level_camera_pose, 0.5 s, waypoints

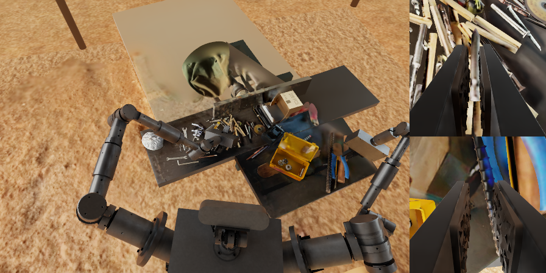R 669 1097 584, -23 96 14, 83 27 -49, 12. L 135 1175 756, 45 64 62, 87 -17 -46, 5. Camera 1240, 0 85 53, 100 0 0
R667774396477596514583527451012 L534794439545564562587483454005

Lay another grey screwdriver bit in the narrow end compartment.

R668774396478596514583526451012 L592788408561562550579462452000
